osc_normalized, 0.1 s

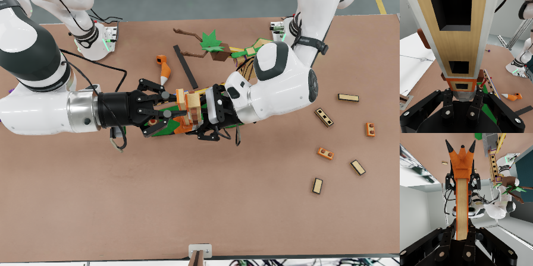R 619 -19 555, -12 98 -17, -99 -10 12, 31. L 596 -10 388, -2 -80 -61, -99 -8 13, 53. Camera 867 30 1046, -34 -1 -94, 2 100 -2

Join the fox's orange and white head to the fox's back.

[-0.001, 0.001, 0.006, 0.000, 0.000, 0.000, 1.00, 0.003, 0.006, -0.005, 0.026, -0.015, 0.013, 0.73]
